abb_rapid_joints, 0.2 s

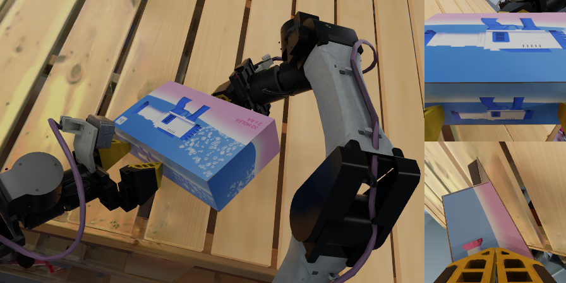R joints 7 121 111 -81 -40 33, 389 -96 158, -8 64 -76, -47 -70 -54, 0. L joints -42 73 11 53 2 -38, 252 10 145, 70 -69 -15, -48 -62 62, 94. Camera 1 -5 709, 49 -15 -86, 16 -95 26
T_ROB_R: MoveAbsJ [6.7,120.9,111.1,-80.7,-40.2,32.6], vmax, fine, tool0;
T_ROB_R: g_MoveTo 0.0;
T_ROB_L: MoveAbsJ [-42.4,73.0,11.2,53.3,2.2,-38.3], vmax, fine, tool0;
T_ROB_L: g_MoveTo 93.6;

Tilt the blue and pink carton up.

T_ROB_R: MoveAbsJ [8.2,122.2,112.2,-87.2,-42.2,33.8], vmax, fine, tool0;
T_ROB_L: MoveAbsJ [-42.0,71.4,13.8,53.9,4.1,-41.3], vmax, fine, tool0;
T_ROB_L: g_MoveTo 94.4;
